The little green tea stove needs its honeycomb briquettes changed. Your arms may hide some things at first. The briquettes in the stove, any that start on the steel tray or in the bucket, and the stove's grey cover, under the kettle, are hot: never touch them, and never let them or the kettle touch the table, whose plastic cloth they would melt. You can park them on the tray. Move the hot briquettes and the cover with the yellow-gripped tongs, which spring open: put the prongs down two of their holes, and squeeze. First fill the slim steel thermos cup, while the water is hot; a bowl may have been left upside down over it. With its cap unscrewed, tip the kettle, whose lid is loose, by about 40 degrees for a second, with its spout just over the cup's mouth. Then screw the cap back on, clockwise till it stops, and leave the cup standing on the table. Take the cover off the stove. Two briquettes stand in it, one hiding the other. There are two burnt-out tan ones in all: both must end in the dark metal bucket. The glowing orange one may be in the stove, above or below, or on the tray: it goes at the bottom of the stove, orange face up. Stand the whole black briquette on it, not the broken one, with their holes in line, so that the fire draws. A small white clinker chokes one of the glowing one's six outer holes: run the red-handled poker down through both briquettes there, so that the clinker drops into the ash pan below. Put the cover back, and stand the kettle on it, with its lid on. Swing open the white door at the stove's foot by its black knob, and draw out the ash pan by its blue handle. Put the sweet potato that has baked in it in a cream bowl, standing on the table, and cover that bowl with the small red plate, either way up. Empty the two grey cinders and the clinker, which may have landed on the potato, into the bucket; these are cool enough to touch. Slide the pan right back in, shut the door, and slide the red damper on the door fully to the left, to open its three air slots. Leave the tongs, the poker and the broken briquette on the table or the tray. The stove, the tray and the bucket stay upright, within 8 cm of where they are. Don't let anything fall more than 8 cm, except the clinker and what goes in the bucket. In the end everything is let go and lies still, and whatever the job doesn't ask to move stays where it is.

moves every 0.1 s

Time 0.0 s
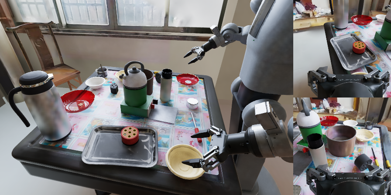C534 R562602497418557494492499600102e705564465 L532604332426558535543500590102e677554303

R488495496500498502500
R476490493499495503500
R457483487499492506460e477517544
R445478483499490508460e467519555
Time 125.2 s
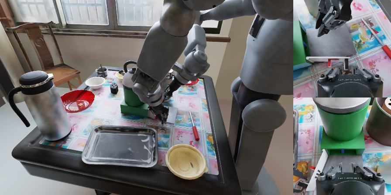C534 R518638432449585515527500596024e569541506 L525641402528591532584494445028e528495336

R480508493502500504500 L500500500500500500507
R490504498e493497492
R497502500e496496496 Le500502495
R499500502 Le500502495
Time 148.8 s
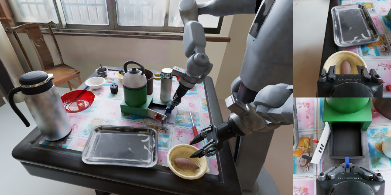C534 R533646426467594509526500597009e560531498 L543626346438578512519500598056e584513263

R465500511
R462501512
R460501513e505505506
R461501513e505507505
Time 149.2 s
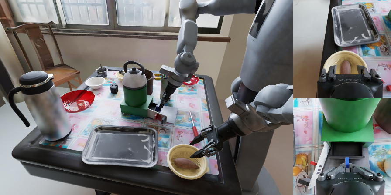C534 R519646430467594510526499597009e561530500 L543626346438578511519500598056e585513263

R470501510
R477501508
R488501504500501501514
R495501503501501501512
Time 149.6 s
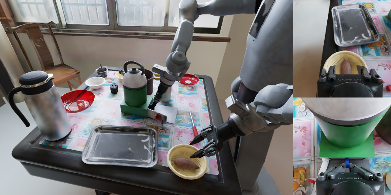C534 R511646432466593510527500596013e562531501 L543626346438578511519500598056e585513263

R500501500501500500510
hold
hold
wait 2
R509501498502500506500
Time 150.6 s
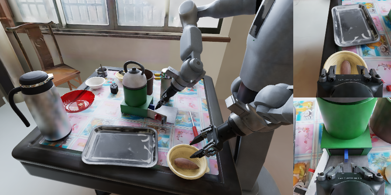C534 R517646431449585515527500596016e561535498 L543626346438578511519500598056e585513263

R507502497500499500481
R500499499500500500488
hold
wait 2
R491499502
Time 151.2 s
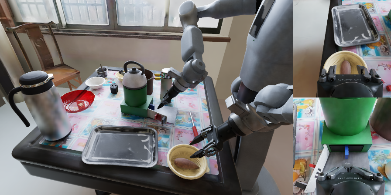C534 R518646430450585515527499596000e561536498 L543626346438578511519500598056e585513263

R484500504500500502500
R479499507
R479500508501500502500
R480499507
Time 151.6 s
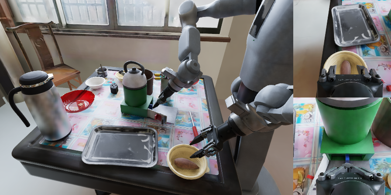C534 R511646432448584515527499596000e561535498 L543626346438578511519500598056e585513263

R482500506501501502500
R489499503e503505502
R496499501e503505503
R500501501
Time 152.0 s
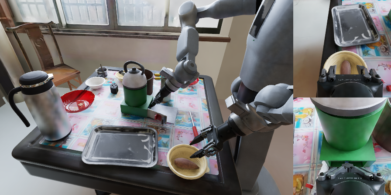C534 R507646433446583516527499596000e561536498 L543626346438578511519500598056e585513263

hold
hold
R511492497499500499500 L496505509500507499460e491498503
R522484494499500498500 L491509519499513498460e475494510
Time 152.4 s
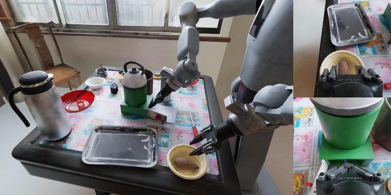C534 R508645433447583516528499596000e562536498 L543627349440579514522499597047e584513263

R535480497498501498500 L480514533497521498460
R541480502496503498500 L474516547497528497472
R549487518494506498500 L468511554497529498485
R553493531492508499500 L463506556496526499500
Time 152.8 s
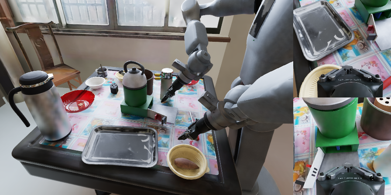C534 R526638437449585514534505594000e569533508 L534633369455583533559500581000e559507278

R559498541492509499521e553506553 L462499560497523499500
R562498541491509499521e565509554 L462494560498521499500e461489543
R565499541491511498518 L465492555498518499500e470491539
R563498540491511499505 L466492550499516500500
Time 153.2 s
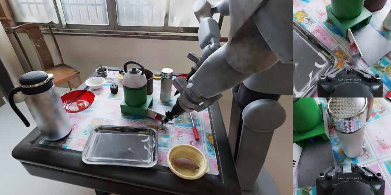C534 R548636454450586510547516587020e594533528 L523631393469585542580500560000e542503296

R561499541490511499500e599493542 L476501538499511500500
R562500544490512499500e614485535 L481508528499507500500
R559500548490514499500 L495520519499503500500
R557500548489514498500 L500525514499499501500
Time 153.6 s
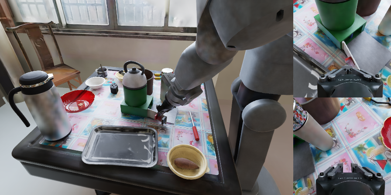C534 R569636471451587505559529575020e635524539 L518636404473586544585500553000e535505308

R554501553489515499500 L512518518499492500500
R550502557489516499500 L515507527500487500500
R547504562488518499500 L517500538501483500500
R542504565488519500500e554451471 L514500540501480499500
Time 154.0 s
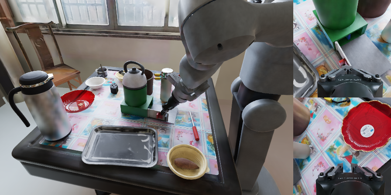C534 R588637492452588498574542553020e670504532 L522640415464586536571501570000e529514321

R536506568488520500500e531461477 L505498544501479500500e486515560
R532508568487519499500 L494499543501478500500e489509566
R524507562489517500500 L482498539500479501500
R517506555491514500500 L476499532500479501500
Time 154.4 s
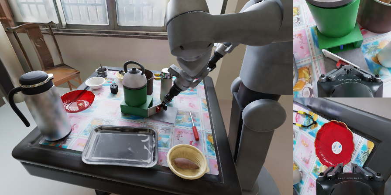C534 R599639514451587493584549524020e679494526 L520639430456587523547500588000e526520342

R510504537494510500500 L476500523500483501500
R506503528497507500500e497498501 L477500517500487501500e501499529
R502501512498503501500e496499502 L480501510500490501500e500493524
R502501505 L480499509500493502500
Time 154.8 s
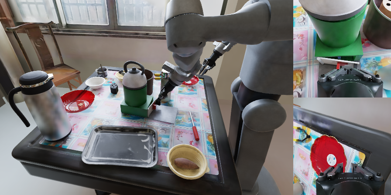C534 R601640524450586493585550515020e679493526 L513640436452586515531500595000e526522352

L487500503500496501500
L494499501
hold
hold
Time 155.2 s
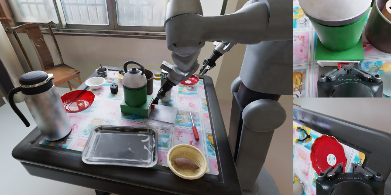C534 R601640524450586493585550515020e679494526 L511640437451586514529500596000e526522353

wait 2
R494506498 L497500495
R489513497 L495500490
R486517497 L494500485
R487518498 L495500484
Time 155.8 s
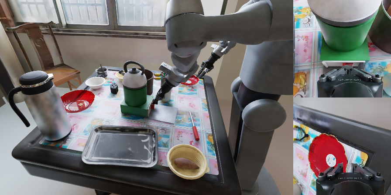C534 R598645522451587492585550515020e675498529 L510640433451586514528500596000e526521350

R489515499 L495500483e499487494
R491512499 L495500483e499485495
R495506501501500500480 L495500484
R497501501500500500480 L496500486
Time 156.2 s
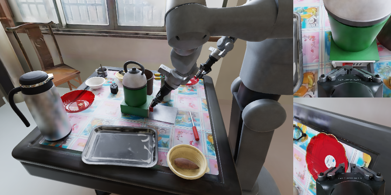C534 R595649522451587492585550515009e670501532 L508640427451586515528500596000e525517347

R499500501500500500488 L498500492
L499500496
L499501497
L499501497
L499501497
L499501497
L499501497
L499501497
L499500498
L499501498
L499501498
L499501498
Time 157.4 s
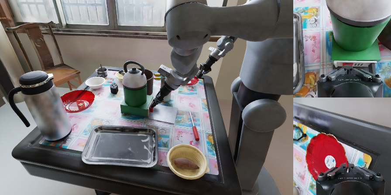C534 R595649522450587492585550515005e670502532 L508640426451586515529499596000e525517345

R500487499 L498501499
R499474498 L497501500
R494469486500495501496 L497500500
R489472475500490502496 L497500500
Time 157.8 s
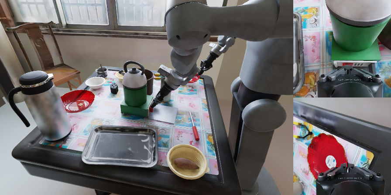C534 R595642521452587492585549518005e676497528 L508640426452586515529500596000e525517346

R485480455499484501496 L506492499
R483486441499479500496 L514485498e500488503
R479487429498476501496 L512481491501503501500e500481492
R479487428499475501496e478507513 L506481486502506501500
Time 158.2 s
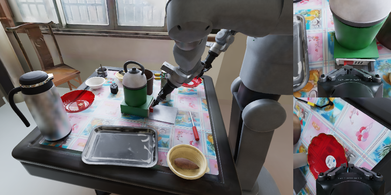C534 R589637501456587479577549540005e675497529 L510635424451586515530500596000e525512345

R479488427499476501496e472512516 L495479468502511502500
R479489427498478500496 L489475459502516503500
R478490427498480500496 L484473447502517503540
R476490427498481501496 L485471447503518503540
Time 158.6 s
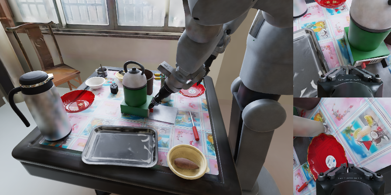C534 R581633470466588466560548563005e661507536 L504624405451582530551499586016e532497318

R473490427498482502496 L483470443503518503540
R473491428499483502496 L483471444503518503540
R474491428499484501496 L480471445503517503532e555486429
R474491427498485501496 L479471445503516503521e558496436
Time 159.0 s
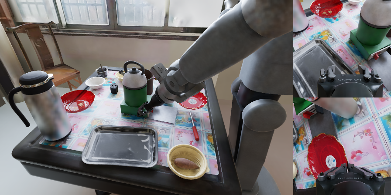C534 R573632446474588460547548574005e642523540 L499614386457579544570499571062e549488292

R473492428498485502496e439560489 L478475453502513504508
R473494430498486501496e440562480 L481479461502510504500
R474495429498487501496 L487484472501508502500
R473495430499487501496 L488489477501505501500
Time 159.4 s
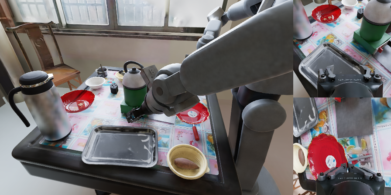C534 R562630415483587454529549582005e613548531 L492605369463576553582500558070e565487277

R473494431499488501496 L492493490501503501500e509503493
R471495432499488501496e442539451 L496497496
R472496432499487501496e448536445 L500498502
R473496431498488500496 L501499502
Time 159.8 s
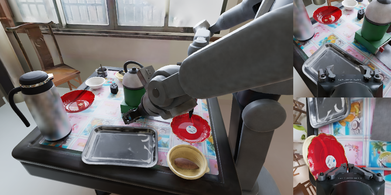C534 R552629388492587451514549586005e589562511 L491604366463576554582500557070e567488276

R475496436499489500496 L501498503
R474496442499490501496 L501498503
R479500455499492500496e475511455 L500498503
R484505465500494500496e484510463 L500498502
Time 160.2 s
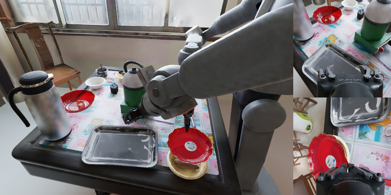C534 R544628367498587450502550587004e575566492 L491604366463576554582500557070e567488276

R491512480 L500499502
R497515490 L500499502
R501512499 L500499502
R502504499 L500499502
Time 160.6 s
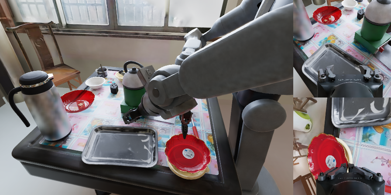C534 R542633364499587451501549587004e574568487 L491604366463575554582500557070e567488276

R501499498 L500499502
R501499498
R501499498
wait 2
R501505498
R501512498
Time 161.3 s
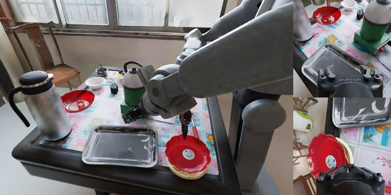C534 R542634363498587450501550587004e574568487 L491604367463575554583500556070e567488276

R502515500
R502513500
R501507500
R501503500
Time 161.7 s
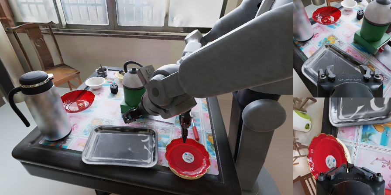C534 R543638363499587450501550587004e575570486 L491604367463575554583500556070e567488276

hold
hold
R500500500500499500518
R500500500500499500518
R500500500500500500515
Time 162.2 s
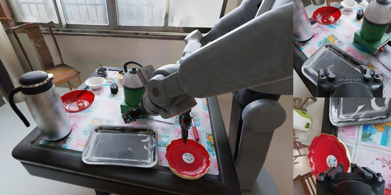C534 R543638363499587450500550587018e575570486 L491604367463575554583500556070e567488276

R499500500500500500505
hold
hold
hold
R500490506 L503504512499499500460
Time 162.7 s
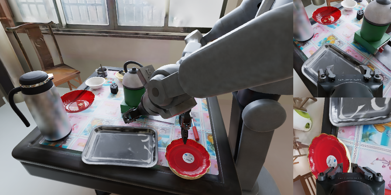C534 R543638363500587450500550587021e575569487 L490604367463576554582500557065e566488277

R500480512 L507509525499498500460
R501475521500501501500 L515516545499498499460
R503476526500502501500 L518522556499497498460
R512485538500504500500 L522523564499498497470
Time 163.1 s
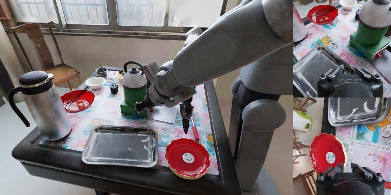C534 R545630372499587450502550587021e578566496 L494611385461577550579500561008e552489288

R518491548500506500500 L522524563498497497484e456518544
R525497557500507500539e550498550 L523523562498496498500e459523547
R527496558499507500539e558496550 L525524562498495497500
R530497560499507500529 L527523560498494497500
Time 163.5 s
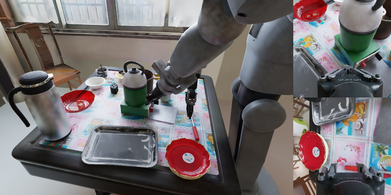C534 R553628394494586450510550586054e596563515 L503621410460580545574499567000e536497309

R528496560500507500510 L526523558497493497500
R528496560500507500500 L531522550496490496500
R526496559500507500500e566467537 L533519545496489496500
R524498551501507500500e559469527 L527518534496491497500
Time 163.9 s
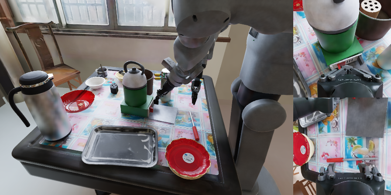C534 R563627418488586451518550584059e619551531 L515629429459584535564500577000e527508333

R520498542501506500500 L516518525497492498500
R515498530500504499500 L498522515498495499500
R510499524 L487525510
R505499512 L481519503
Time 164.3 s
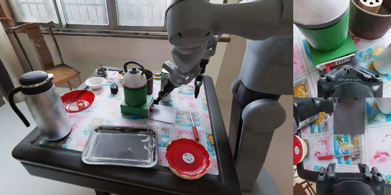C534 R568627429487586451523550583059e632542537 L515638436459586531560500580000e525515344

R502500505 L484513502e500499511
L486505502e500494510
L485501502
L490499500
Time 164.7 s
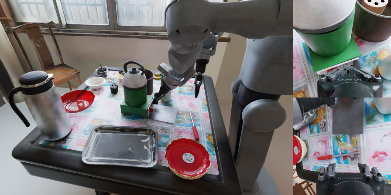C534 R569627429487587452523550583059e632541537 L511640437459586531560500580000e525515346

L496500499
L497499499
L497499499
L497499499
L497499499
L497499499
L497499499
L498499499
L498499499
L498499499
L498499499
L498499500
L498500500
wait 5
L507494496
L516488492
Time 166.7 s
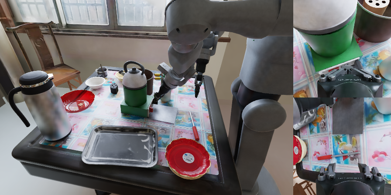C534 R569626429487587452523550584059e633541537 L510638436457585530559501581000e525513345

L521474488
L524466486
L519458485501501498540
L520457484500501498540
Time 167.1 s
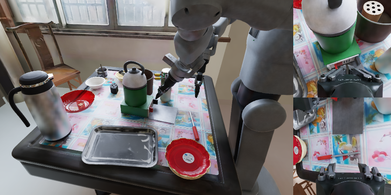C534 R569626429487587452523550584059e633541537 L515626430457585530558501581006e526505338

L516467488500501499540
L515478494500502499540
L511493496500501498532
L508498500500501499521
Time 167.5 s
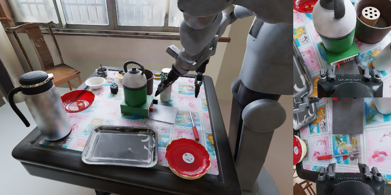C534 R569626429487587452523550584059e633541537 L518616427457585530558501581062e528498332

L507502500500501499508
L507502500
L507502500
L506502500
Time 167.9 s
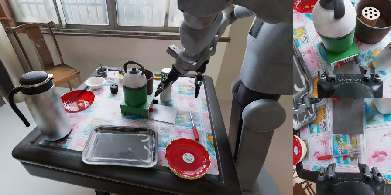C534 R569626429487587452523550584059e633541537 L518616427457585530559501581069e528498332

L506502500
L505502500
L505502500
L504502500
L504502500
L504502500
L505502500
L505502500
L504501500
